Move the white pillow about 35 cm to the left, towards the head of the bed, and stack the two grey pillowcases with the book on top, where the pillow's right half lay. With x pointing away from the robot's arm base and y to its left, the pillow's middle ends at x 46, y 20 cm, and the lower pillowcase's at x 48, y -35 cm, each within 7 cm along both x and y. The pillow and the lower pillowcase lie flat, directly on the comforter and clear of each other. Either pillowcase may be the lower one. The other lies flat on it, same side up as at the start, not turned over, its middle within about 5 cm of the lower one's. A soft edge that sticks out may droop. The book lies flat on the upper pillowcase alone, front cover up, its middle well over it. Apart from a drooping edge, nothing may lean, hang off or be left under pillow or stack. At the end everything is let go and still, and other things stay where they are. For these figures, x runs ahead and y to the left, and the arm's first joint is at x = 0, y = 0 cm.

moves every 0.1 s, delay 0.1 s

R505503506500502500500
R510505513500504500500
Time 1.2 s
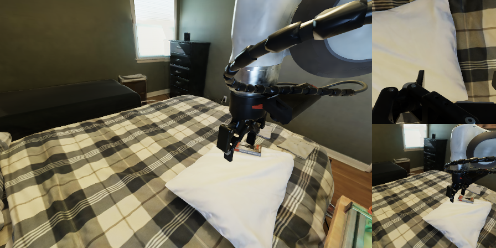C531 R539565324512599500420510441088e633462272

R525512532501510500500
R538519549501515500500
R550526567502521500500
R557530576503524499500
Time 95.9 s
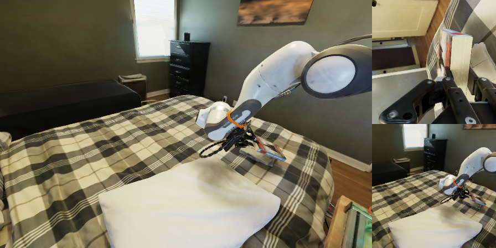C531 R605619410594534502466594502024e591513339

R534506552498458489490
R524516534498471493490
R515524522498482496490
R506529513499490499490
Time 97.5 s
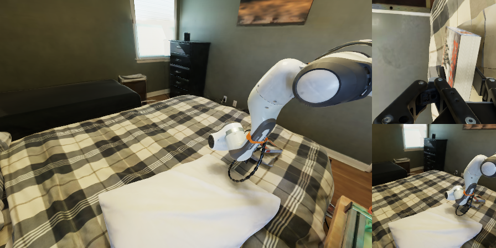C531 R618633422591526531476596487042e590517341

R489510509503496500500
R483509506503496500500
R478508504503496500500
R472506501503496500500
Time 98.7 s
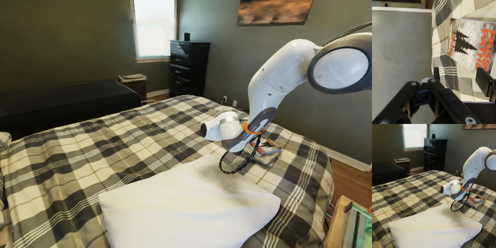C531 R603615422587539531464592486063e594502333

R496434492483497543520
R498449491487496534517
R496467489491496525507
R492489489494496515505
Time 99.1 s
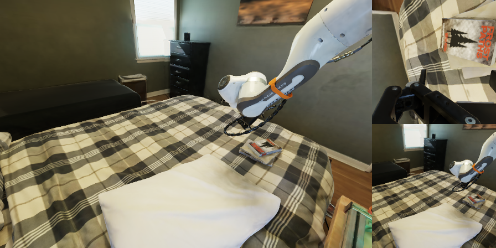C531 R605596423569569523435572476086e609482325

R488505491496496509500
R487512495498496505500
R488513499499496504500
R490510502499496503500
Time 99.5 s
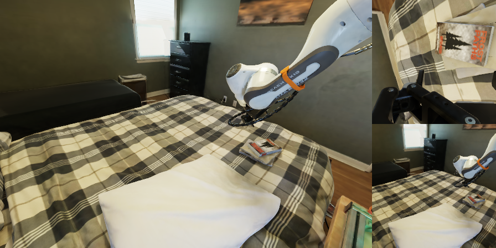C531 R604593419563575521430566473088e614476320

R491508503500497503500
R491507504500497503500
R491507504500497503500
R491507504500497503500
R491507504500497503500
R491507504500497503500
R493506503500498503500
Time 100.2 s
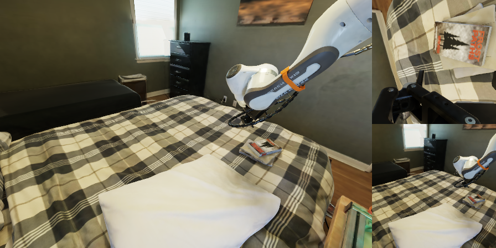C531 R603594420562576522430566472088e614476320

R495505503
R498504502
R499503502
R499503501
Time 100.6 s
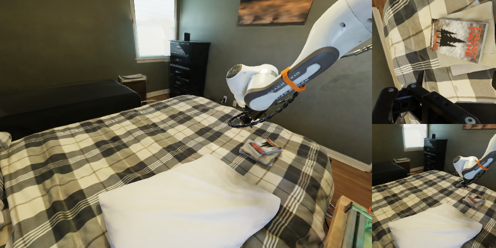C531 R602594420561576523429565472088e614476320

R499503501
R499503501
R499503501
R499502501
R499502501
R499502501
R499502501
R499502501
R499502501
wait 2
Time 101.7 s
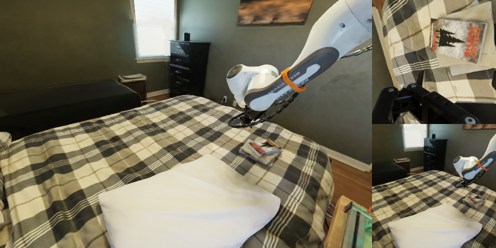C531 R602595420560577522429564471088e614477321

hold
hold
R499499502
R499499502
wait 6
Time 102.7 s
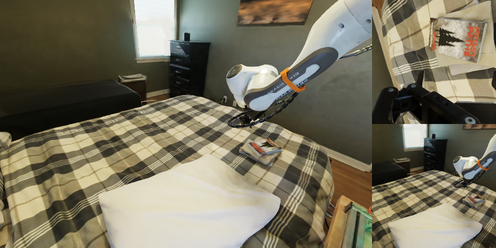C531 R602595420560577523429564471088e614477321

hold
hold
hold
